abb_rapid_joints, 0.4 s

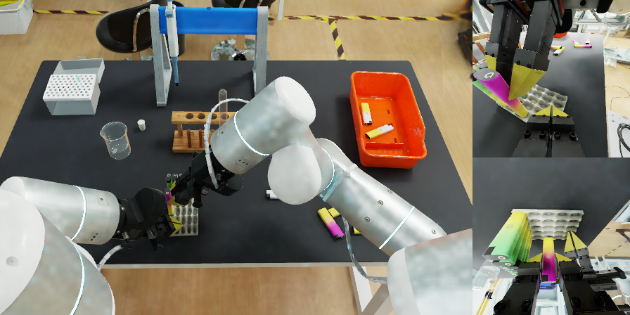R joints -35 72 -33 106 -113 21 -139, 597 142 69, -2 65 -76, -100 -3 -1, 21. L joints 80 76 68 117 61 96 -11, 550 138 20, 31 -64 -71, -91 -43 -1, 0. Camera 66 24 859, 63 -2 -78, -2 -100 1
T_ROB_R: MoveAbsJ [-34.8,72.2,-33.2,105.9,-112.7,20.8,-139.4], vmax, fine, tool0;
T_ROB_R: g_MoveTo 20.5;
T_ROB_L: MoveAbsJ [79.8,76.0,68.1,116.7,60.7,95.9,-11.2], vmax, fine, tool0;
T_ROB_L: g_MoveTo 0.0;

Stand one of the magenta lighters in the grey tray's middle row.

T_ROB_R: MoveAbsJ [-34.6,72.3,-33.5,105.6,-112.8,21.0,-139.8], vmax, fine, tool0;
T_ROB_R: g_MoveTo 8.7;
